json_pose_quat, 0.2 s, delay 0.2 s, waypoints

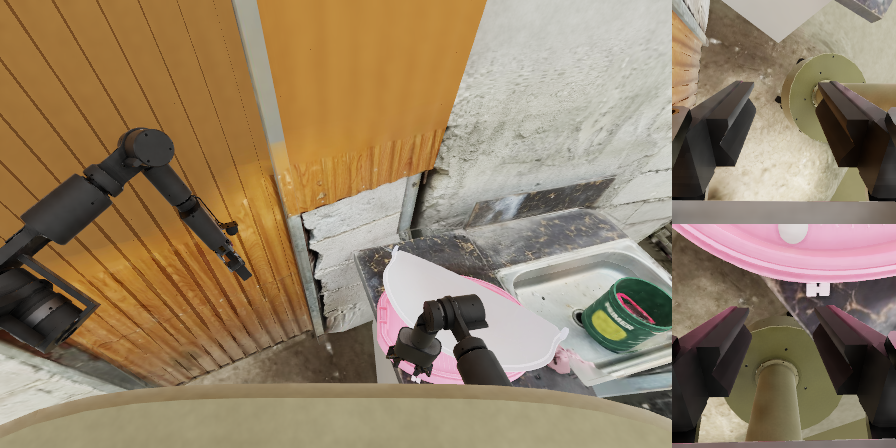R 413 -188 101, 4 -2 -100, -41 -91 0, 41. L 550 231 377, -14 -37 -92, -80 -50 32, 42. Base. Camera 117 1 1018, 67 0 -74, 0 -100 0
{"right": {"position": [0.413, -0.188, 0.101], "rotation": [0.003, 0.978, -0.207, 0.022], "gripper": 0.041}, "left": {"position": [0.550, 0.231, 0.377], "rotation": [0.199, 0.867, -0.457, 0.026], "gripper": 0.042}, "base": [0.000, 0.000, 0.000]}

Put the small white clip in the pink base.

{"right": {"position": [0.387, -0.186, 0.086], "rotation": [0.006, 0.979, -0.203, 0.008], "gripper": 0.043}, "left": {"position": [0.551, 0.231, 0.377], "rotation": [0.197, 0.868, -0.455, 0.024], "gripper": 0.044}, "base": [0.000, 0.000, -0.002]}
